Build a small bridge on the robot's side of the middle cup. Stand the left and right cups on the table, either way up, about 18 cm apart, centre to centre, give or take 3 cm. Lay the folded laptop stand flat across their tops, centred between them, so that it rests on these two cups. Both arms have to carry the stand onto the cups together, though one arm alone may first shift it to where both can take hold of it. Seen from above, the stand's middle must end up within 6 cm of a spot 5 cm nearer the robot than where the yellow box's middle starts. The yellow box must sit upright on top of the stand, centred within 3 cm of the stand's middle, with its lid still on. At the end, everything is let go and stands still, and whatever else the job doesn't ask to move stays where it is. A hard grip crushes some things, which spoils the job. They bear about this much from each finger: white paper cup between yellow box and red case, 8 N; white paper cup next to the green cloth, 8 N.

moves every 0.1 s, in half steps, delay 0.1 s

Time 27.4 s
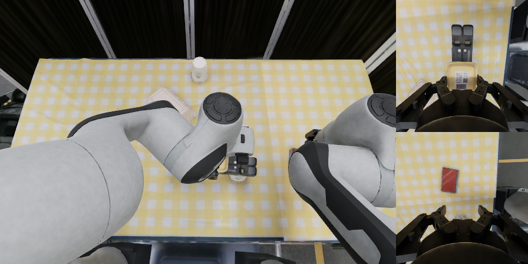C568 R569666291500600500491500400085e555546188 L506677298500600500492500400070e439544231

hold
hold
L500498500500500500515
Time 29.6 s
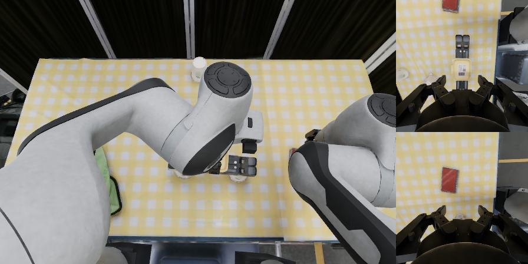C568 R569666291500600500491500400085e555546188 L506656298500600500492500400085e434543217

hold
hold
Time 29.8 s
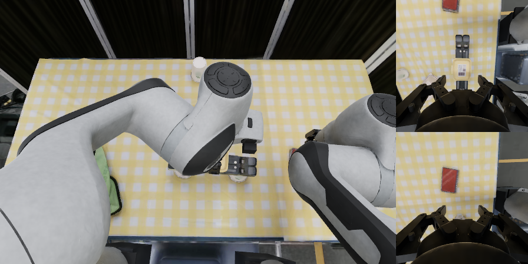C568 R569666291500600500491500400085e555546188 L506656298500600500492500400085e434543217

hold
hold
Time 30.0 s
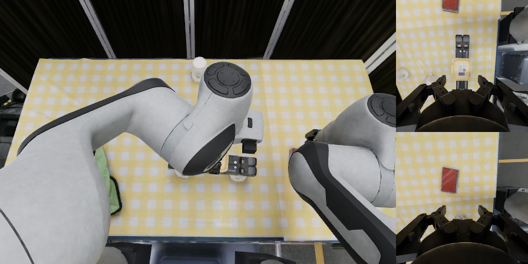C568 R569666291500600500491500400085e555546188 L506656298500600500492500400085e434543217

hold
hold
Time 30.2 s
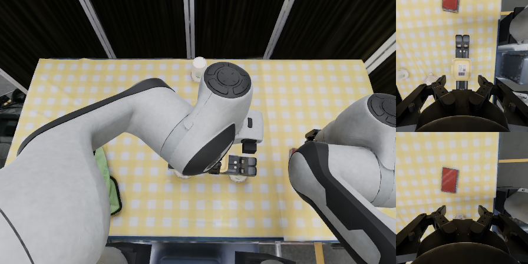C568 R569666291500600500491500400085e555546188 L506656298500600500492500400085e434543217

done
